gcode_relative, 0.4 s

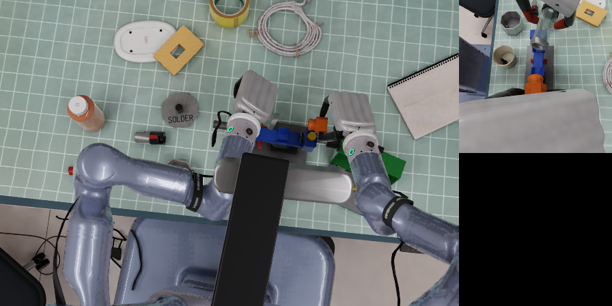R 435 -150 230, -8 51 -85, 100 3 -8, 31, tips -13 69 146, -28 114 143, -27 76 81, -46 82 80, -64 89 75. L 451 -7 207, -6 -8 -99, 95 -30 -3, 31, tips 13 69 143, 28 116 141, 26 80 79, 43 82 74, 61 89 69. Camera 141 7 1386, 18 2 -98, 13 -99 0

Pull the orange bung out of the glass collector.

T1 G91 G1 X0.0 Y0.0 Z0.0 A0.0 B0.0 C0.0 S0.0
T2 G91 G1 X-20.7 Y-34.1 Z-45.6 A-7.5 B-5.1 C13.4 S0.0
